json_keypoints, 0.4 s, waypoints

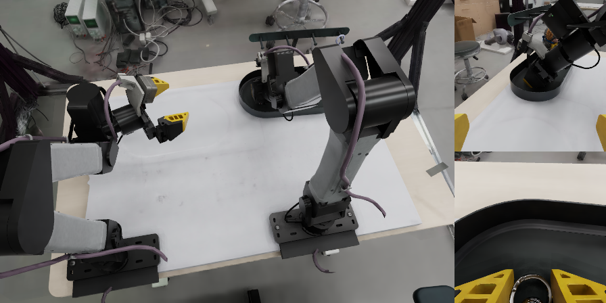R 403 -202 16, 71 4 -70, 6 -100 0, 25. L 290 49 158, 38 -92 -12, -92 -39 2, 93. Camera -124 -2 696, 44 -8 -89, -17 -99 0
{"right": {"points": [318.2, -207.1, 100.3, 401.9, -179.7, 15.7, 404.5, -224.8, 15.8]}, "left": {"points": [244.0, 158.9, 171.9, 237.8, 27.0, 158.5, 342.1, 70.8, 156.6]}}

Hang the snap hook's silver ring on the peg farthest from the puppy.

{"right": {"points": [213.2, -171.5, 179.3, 325.9, -167.7, 135.0, 322.0, -201.6, 135.4]}, "left": {"points": [244.4, 159.0, 171.9, 237.5, 27.0, 158.6, 342.6, 70.8, 156.7]}}
